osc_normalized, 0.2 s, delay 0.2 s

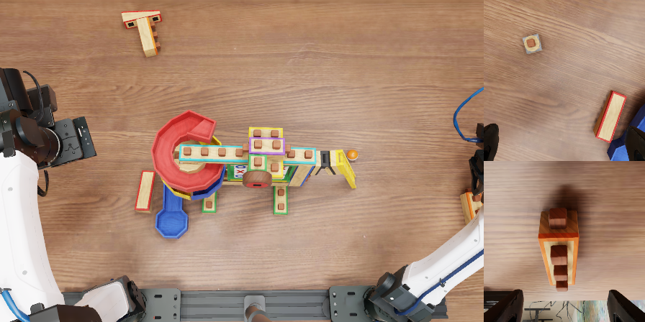R 225 -496 82, -48 -3 -88, 2 -100 2, 56. L 273 345 221, 29 8 -95, 30 -95 1, 83. Camera 26 42 910, 31 -2 -95, -1 -100 2

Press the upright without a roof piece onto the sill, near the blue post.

[-0.004, 0.002, -0.004, -0.002, 0.004, -0.004, -0.19, 0.000, 0.000, 0.000, 0.000, 0.000, 0.000, -0.79]
